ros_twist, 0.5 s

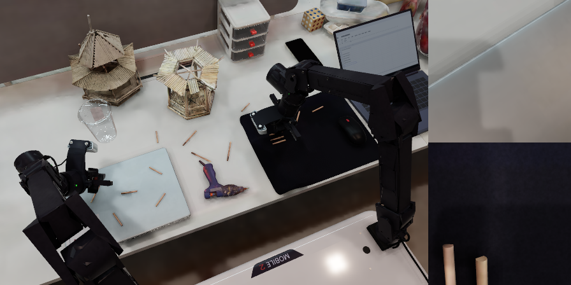R 385 -184 20, -1 16 -99, 100 -3 -2, 3. L 407 344 68, 39 -48 -78, -55 -80 22, 6. Camera -69 208 872, 49 -20 -85, -37 -93 0

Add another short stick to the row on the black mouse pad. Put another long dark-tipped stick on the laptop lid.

right_twist: {linear: {x: 0.001, y: 0.000, z: 0.008}, angular: {x: 0.00, y: -0.03, z: 0.01}}
right_gripper: {position: 0.018}
left_twist: {linear: {x: 0.018, y: -0.175, z: -0.002}, angular: {x: 0.19, y: -0.29, z: -0.34}}
left_gripper: {position: 0.022}
